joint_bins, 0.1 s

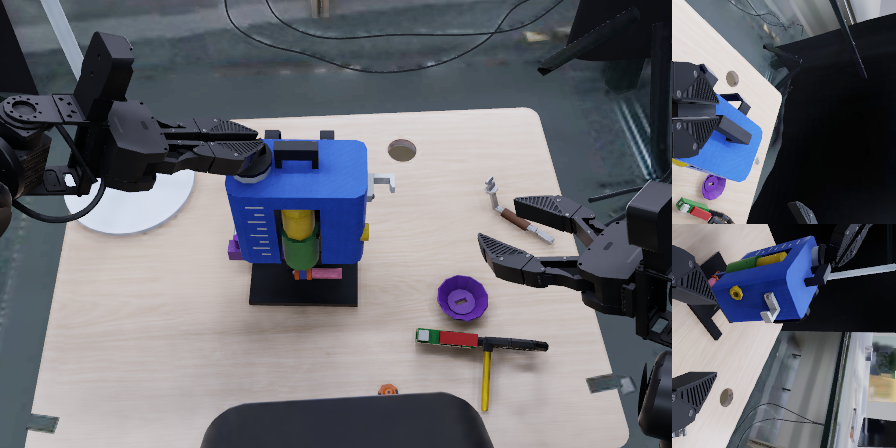R joints 4 -17 -22 -153 8 73 72, 427 -217 241, 66 61 -44, 67 -74 0, 64. L joints -51 49 -27 -115 52 62 -35, 518 76 297, 38 -77 -52, -90 -44 -1, 12. Camera 19 0 906, 54 -3 -84, -5 -100 0

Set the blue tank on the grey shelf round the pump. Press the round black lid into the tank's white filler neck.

128 128 128 128 128 128 128 155 128 128 128 128 128 128 128 69
